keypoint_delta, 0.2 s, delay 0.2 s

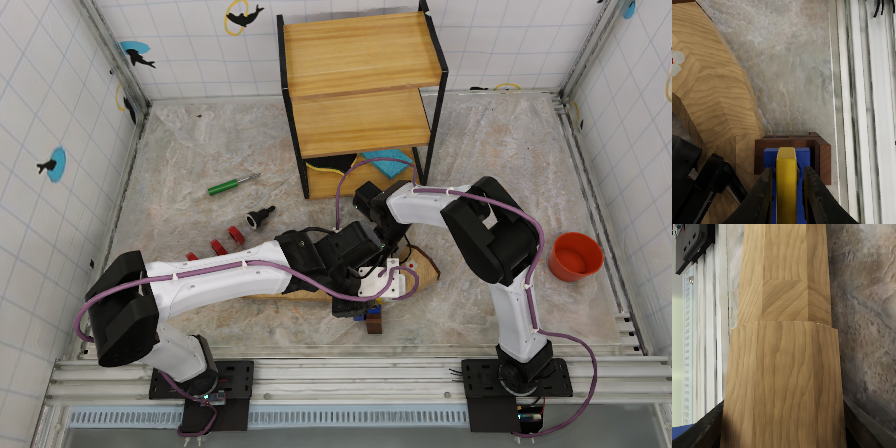R -7 915 360, -55 63 -55, 7 69 72, 55. L 36 830 302, 49 87 1, -4 3 -100, 17. Camera 951, -3 87 49, 100 4 0

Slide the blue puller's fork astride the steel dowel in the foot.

R500500499497489491500508508 L499500500500500477501498523
